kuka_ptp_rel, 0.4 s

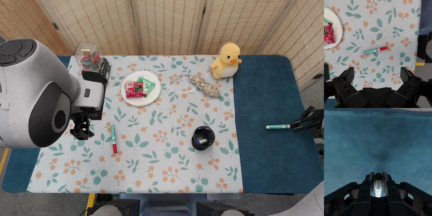R joints -22 38 -26 -105 36 108 -26, 422 -577 50, -5 51 -86, -100 -5 2, 16. L joints 1 -41 1 -153 -1 113 46, 332 257 309, 1 -2 -100, -100 -2 -1, 85. Camera 141 24 861, 40 2 -92, 3 -100 -1

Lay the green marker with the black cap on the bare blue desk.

R: PTP_REL {A1 -0.37, A2 1.20, A3 0.48, A4 0.31, A5 0.47, A6 0.79, A7 -0.46}
R: GRIP(0.0)
